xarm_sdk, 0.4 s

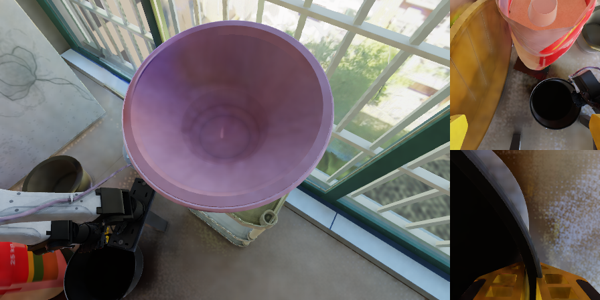R 167 -150 139, -2 -3 -100, 9 -100 3, 4. L 249 72 633, 48 -14 -87, -26 -97 1, 94. Camera -270 -53 958, -3 -46 -89, -100 6 0
right.set_servo_cartesian([166.6, -150.2, 138.5, 178.2, 1.3, 5.4])
right.set_gripper_position(36)
left.set_servo_cartesian([249.3, 71.9, 632.8, 179.3, -29.7, -14.8])
left.set_gripper_position(850)

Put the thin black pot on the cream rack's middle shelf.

right.set_servo_cartesian([168.0, -148.6, 127.5, 178.4, 1.1, 5.6])
right.set_gripper_position(0)
left.set_servo_cartesian([249.4, 71.9, 632.9, 179.3, -29.8, -14.8])
